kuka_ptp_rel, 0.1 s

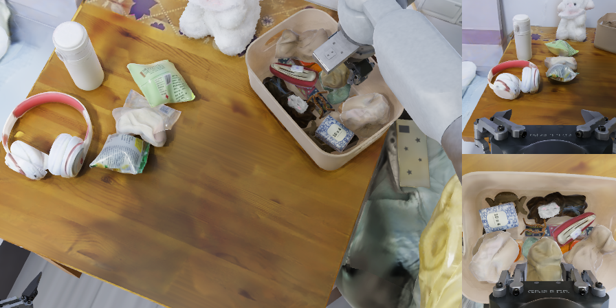R joints -153 -75 87 44 11 14 -59, 705 -197 145, 20 -1 -98, 74 65 15, 48. L joints 128 -72 -75 -136 -28 31 30, 302 347 188, 79 -20 -58, -24 -97 0, 102. Camera 148 -17 1156, 35 2 -94, 5 -100 0

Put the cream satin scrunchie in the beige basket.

R: PTP_REL {A1 -0.78, A2 -0.51, A3 -0.09, A4 -1.18, A5 -0.20, A6 0.41, A7 0.45}
R: GRIP(7.5)
L: GRIP(101.8)
